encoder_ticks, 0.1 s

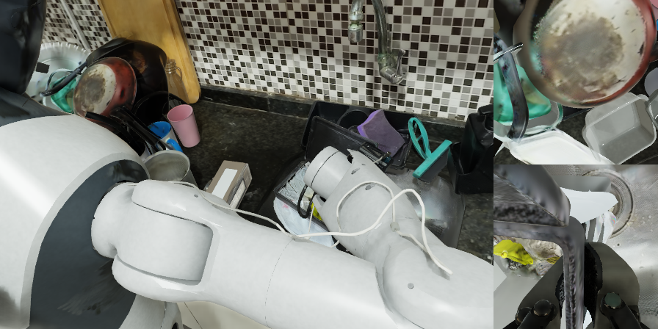R joints -44 3 27 -127 29 41 18, 357 -336 27, 46 10 -88, -29 -92 -26, 8. L joints 111 -29 -161 -118 -7 -19 -82, 354 440 341, 73 -30 -61, -41 -91 -4, 121. Camera -171 -520 731, 57 46 -68, 45 -87 -21
1543,2078,2359,600,2384,2518,2257,8,3315,1713,218,708,1969,1833,1120,121

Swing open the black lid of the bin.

1547,2055,2367,629,2373,2511,2314,0,3315,1713,218,708,1969,1833,1120,121
